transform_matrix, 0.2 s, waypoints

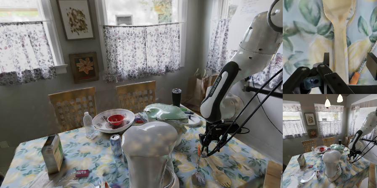R 360 -167 97, -8 9 -99, 70 71 0, 56. Camera 171 558 701, 63 -68 -37, -75 -66 -6
matrix: -0.705 0.705 -0.080 0.360 0.700 0.709 0.086 -0.167 0.117 0.005 -0.993 0.097; gripper: 0.056

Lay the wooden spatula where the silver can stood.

matrix: -0.730 0.680 -0.066 0.353 0.677 0.733 0.065 -0.161 0.092 0.003 -0.996 0.098
